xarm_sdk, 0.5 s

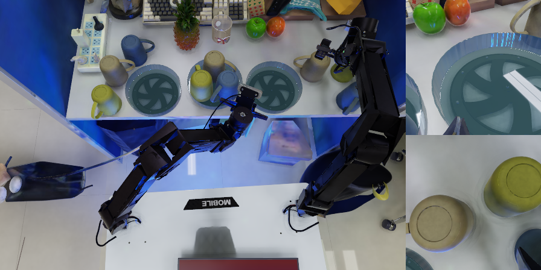R 463 -451 157, 50 -25 -83, -47 -88 -2, 87. L 392 -166 65, 83 -47 -30, -49 -87 1, 0. Camera -35 27 925, 32 -2 -95, -7 -100 0
right.set_servo_cartesian([463.3, -450.6, 157.0, -178.5, -33.8, -29.0])
right.set_gripper_position(838)
left.set_servo_cartesian([392.3, -166.1, 64.5, 178.6, -72.7, -27.9])
left.set_gripper_position(0)

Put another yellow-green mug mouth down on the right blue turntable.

right.set_servo_cartesian([476.0, -531.2, 145.1, -178.1, -34.4, -36.2])
right.set_gripper_position(850)
left.set_servo_cartesian([394.0, -169.0, 75.7, 174.8, -74.6, -24.3])
